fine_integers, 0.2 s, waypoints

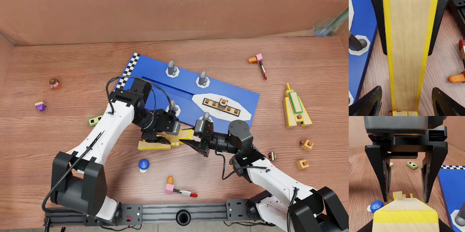R 237 -6 180, 28 94 -21, 96 -29 -2, 31. L 250 42 157, -23 -64 -74, -96 28 5, 57. Camera 32 32 909, 36 -1 -93, -4 -100 0
23708,-641,18018,-16048,-11653,-12747,3129,24984,4177,15690,14999,-19617,5251,5664

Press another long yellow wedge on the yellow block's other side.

23621,-648,17725,-16099,-11675,-12677,1758,26255,6139,19411,14724,-19683,6346,5758
